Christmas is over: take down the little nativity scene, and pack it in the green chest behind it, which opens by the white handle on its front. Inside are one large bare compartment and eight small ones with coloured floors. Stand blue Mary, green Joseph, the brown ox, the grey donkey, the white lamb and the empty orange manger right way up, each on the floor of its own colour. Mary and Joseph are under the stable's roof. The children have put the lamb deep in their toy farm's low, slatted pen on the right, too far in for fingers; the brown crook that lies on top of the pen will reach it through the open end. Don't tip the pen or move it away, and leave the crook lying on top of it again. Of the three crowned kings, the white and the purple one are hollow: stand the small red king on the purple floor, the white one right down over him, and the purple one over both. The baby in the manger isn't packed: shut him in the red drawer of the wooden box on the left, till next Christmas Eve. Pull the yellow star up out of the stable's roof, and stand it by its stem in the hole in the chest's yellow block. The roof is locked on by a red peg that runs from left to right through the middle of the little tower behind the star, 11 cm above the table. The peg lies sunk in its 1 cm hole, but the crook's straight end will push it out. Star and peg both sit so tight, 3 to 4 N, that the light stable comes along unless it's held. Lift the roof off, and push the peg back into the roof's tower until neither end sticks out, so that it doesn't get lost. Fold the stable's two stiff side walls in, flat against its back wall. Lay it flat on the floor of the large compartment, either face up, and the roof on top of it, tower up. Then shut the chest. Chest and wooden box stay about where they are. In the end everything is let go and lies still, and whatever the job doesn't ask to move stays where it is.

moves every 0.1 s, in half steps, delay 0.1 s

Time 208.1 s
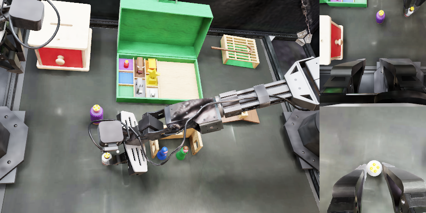C559 R496672302441579482473501596024 L451628335537593504491500600025

R500500500500500500489
R500500500500500500489
R500470504
R502442502
R505436531500506502490
R507432557500512504490
R511444577500518504490
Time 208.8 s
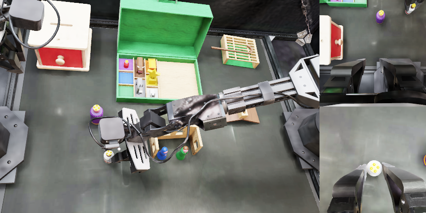C559 R498668304442580483473501596024 L451628335537593504491500600025

R516456590500520502490
R518460586500518502490
R516456586500518504490
R511466555500512504490
R513466557500514502490
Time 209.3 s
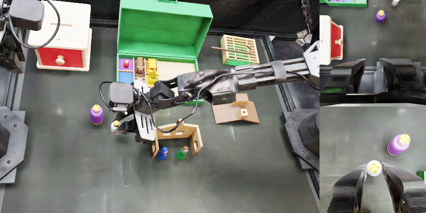C559 R501662321440580491486501599024 L451628335537593504491500600025

R514462564500516502490
R517458576500518502490
R513466559500512502490
R514468562500514502490
R518468566500514502490
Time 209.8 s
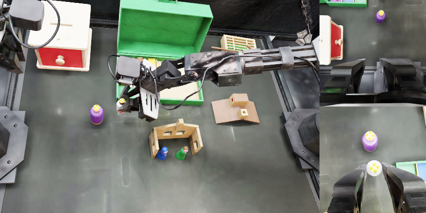C559 R503657334440580497496501600024 L451628335537593504491500600025

R519464576500518502490
R515472558500514502490
R516478562500514502490
R518482568500514502490
R521482578500518502490
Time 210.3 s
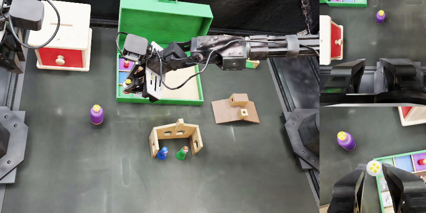C559 R506654347439579503505501600024 L451628335537593504491500600025

R516484564500514502490
R516492562500514502490
R516502564500514502490
R517504574500516502490
R515504560500514502490
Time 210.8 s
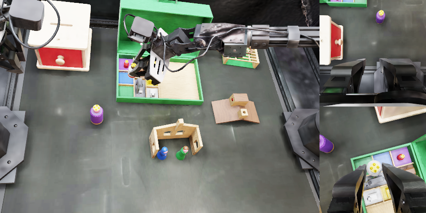C559 R509654359440579508514501599024 L451628335537593504491500600025

R513510553500512500490
R510514545500508500490
R506518539498506500490
R506518539498506498490
R503520532
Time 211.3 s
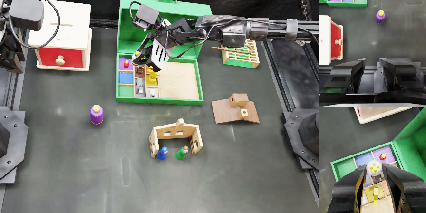C559 R511655372440579513523501597024 L451628335537593504491500600025

R500518522
R497516516
R497512516
R496512518
R496512518
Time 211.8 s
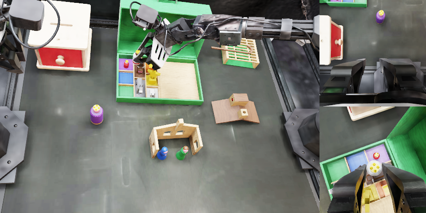C559 R512659375441579513523501597024 L451628335537593504491500600025

R496510518
R495508510
R495502508
R496500504
R498498504
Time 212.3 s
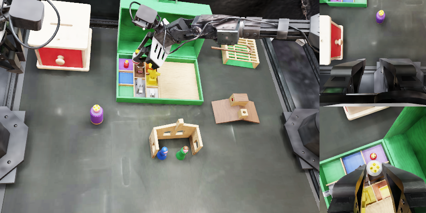C559 R512660377441579513524501597024 L451628335537593504491500600025

R497498506
R498502504
R498500504
hold
hold
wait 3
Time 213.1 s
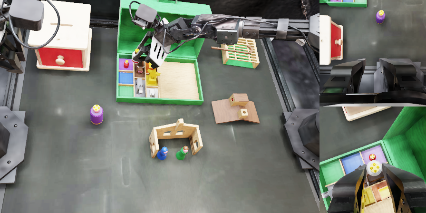C559 R512660378440579514524501597024 L451628335537593504491500600025

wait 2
R490504501
R480504504
R480506504
R488506501
R488504503
R488506501
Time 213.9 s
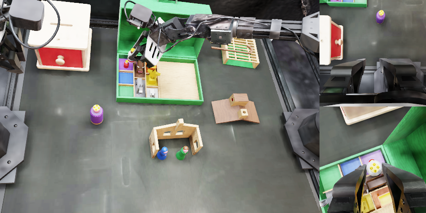C559 R508661379440579514523501597024 L451628335537593504491500600025

R486504503
R484506501
R486504499
R492502499
hold
